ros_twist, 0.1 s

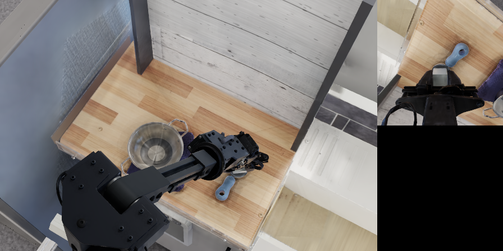R 297 -77 36, 28 -1 -96, -51 85 -16, 23. Camera -7 -147 819, 38 21 -90, 49 -87 0

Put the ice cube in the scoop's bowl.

twist: {linear: {x: -0.005, y: 0.000, z: 0.003}, angular: {x: 0.00, y: 0.00, z: 0.00}}
gripper: {position: 0.000}
